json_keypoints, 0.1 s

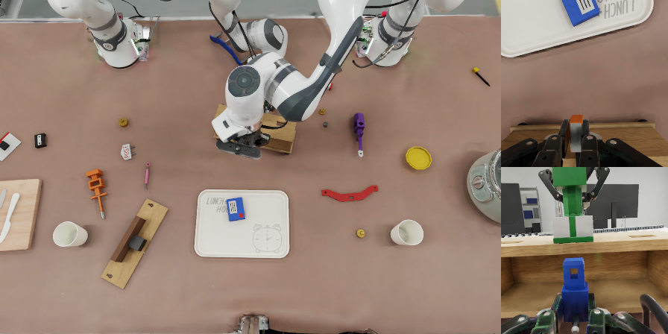R 307 25 47, 97 -22 -12, -22 -98 -1, 26. L 459 -9 144, -1 0 -100, -23 -97 0, 13. Camera 852 20 1050, -33 -2 -94, -1 100 -2
{"right": {"points": [190.8, 50.6, 62.4, 312.0, 46.9, 47.6, 302.0, 2.2, 47.3]}, "left": {"points": [460.5, -9.2, 264.1, 455.1, -25.1, 144.1, 462.8, 7.3, 144.1]}}

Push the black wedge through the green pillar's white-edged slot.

{"right": {"points": [192.0, 50.4, 61.9, 310.3, 34.1, 46.0, 305.9, 14.6, 45.9]}, "left": {"points": [460.6, -9.2, 264.1, 456.6, -18.7, 144.1, 461.2, 0.8, 144.1]}}
